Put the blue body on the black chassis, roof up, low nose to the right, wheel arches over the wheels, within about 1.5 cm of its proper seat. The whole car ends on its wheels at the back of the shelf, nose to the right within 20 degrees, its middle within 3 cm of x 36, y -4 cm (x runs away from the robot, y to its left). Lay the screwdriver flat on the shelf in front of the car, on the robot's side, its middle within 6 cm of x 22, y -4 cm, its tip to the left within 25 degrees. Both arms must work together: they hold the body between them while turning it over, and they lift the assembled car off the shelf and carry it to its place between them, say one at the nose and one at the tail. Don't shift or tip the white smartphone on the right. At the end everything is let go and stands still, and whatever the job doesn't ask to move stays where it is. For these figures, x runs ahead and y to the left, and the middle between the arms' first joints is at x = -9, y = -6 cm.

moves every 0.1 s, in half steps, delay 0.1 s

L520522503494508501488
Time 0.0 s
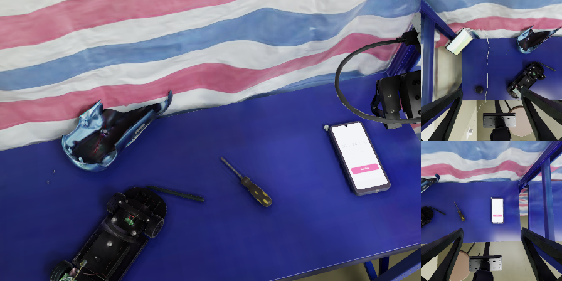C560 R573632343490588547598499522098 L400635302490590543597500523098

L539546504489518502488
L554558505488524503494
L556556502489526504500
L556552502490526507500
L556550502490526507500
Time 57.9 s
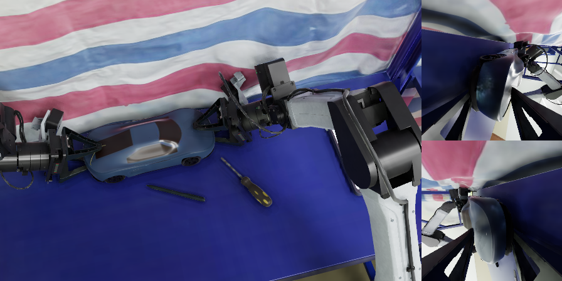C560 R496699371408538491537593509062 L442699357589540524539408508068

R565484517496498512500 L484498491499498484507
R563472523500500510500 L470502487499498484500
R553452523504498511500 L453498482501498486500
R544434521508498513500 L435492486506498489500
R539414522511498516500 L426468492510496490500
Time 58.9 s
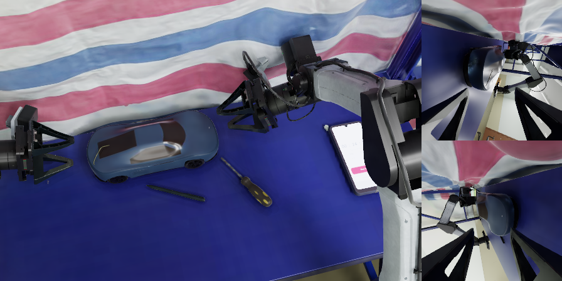C560 R508687372408538487538592506062 L433687352593529521528404509078

R522464514502502514500 L474484501506494492500
R523462512502502514500 L472486501503494492500
R523460512502502514500 L473488500502494491500
R522460514502502514500 L473490502503492492500
R522460514502502514500 L473492502503492492500
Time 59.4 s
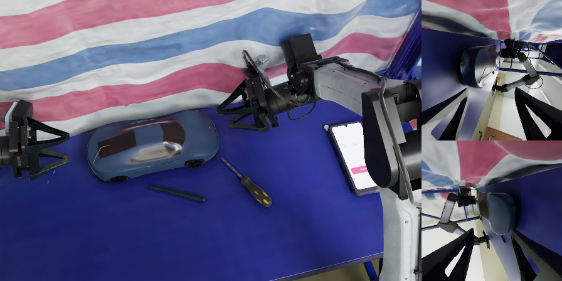C560 R508686372408538487538592506062 L432683352594527521526404506078

R522462514502502514500 L476496502500492493500
R522464514502502514500 L476498502502492494500
R521466516502502514500 L478502503499494494500
R521466516502502514500 L477502500499494494500
R522468514502502514500 L478504503501492496500
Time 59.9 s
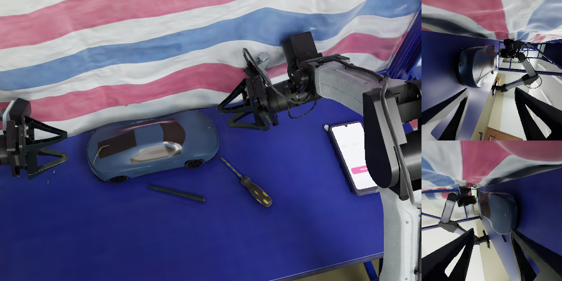C560 R508685372408538487538592506062 L431681352594526521526404505078

R522470514502502514500 L479508502499492494500
R517474510502502511500 L483508500496494495500
R508480506501500508500 L491508496494496495500
R500486500 L498508496495498496500
R498494499 L501504496
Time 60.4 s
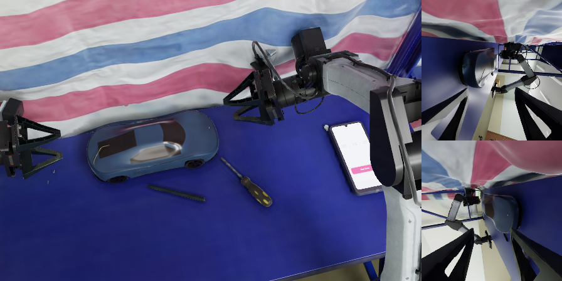C560 R511682374406533489533594507062 L428682353594525524524403505078

L502502497
hold
hold
hold
hold
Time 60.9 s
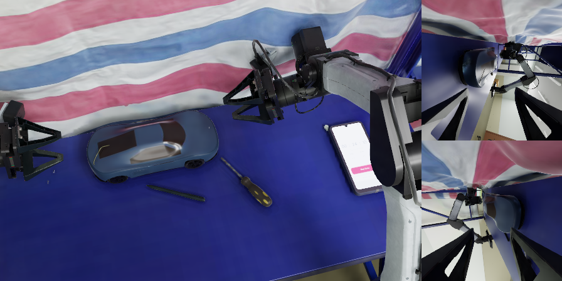C560 R510681374406532488532595507062 L429682352594524524523403506078

hold
hold
hold
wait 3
R505510486505496486495
R509516472510490473495
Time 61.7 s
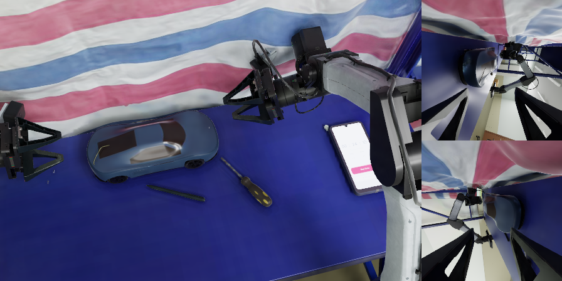C560 R511681373406533488532594505060 L429682352594524524523403507078

R511518468522484464495
R510516473533480460495
R509520472537478458495
R507524468534476455500
R509528464529476454500
